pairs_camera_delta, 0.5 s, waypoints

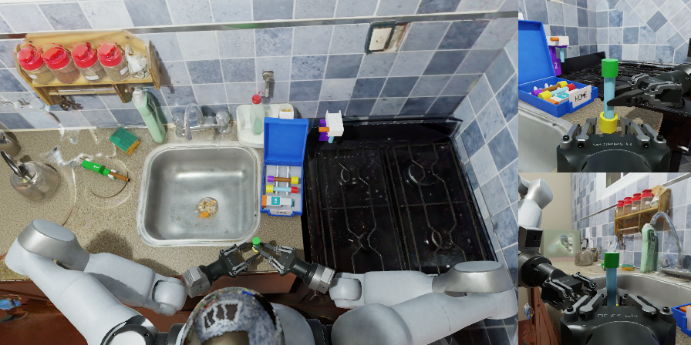R -6 228 1068, -88 -42 22, 47 -80 37, 16. L -9 242 1098, 83 -36 42, 52 76 -37, 38. Camera 1143, -2 -43 -90

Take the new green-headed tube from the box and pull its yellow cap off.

R: position x=+0 y=+0 z=+0 rotation rx=+0.0 ry=+0.0 rz=+0.1 grip=-16 | L: position x=+0 y=-1 z=+1 rotation rx=-0.1 ry=-0.1 rz=-0.1 grip=-38
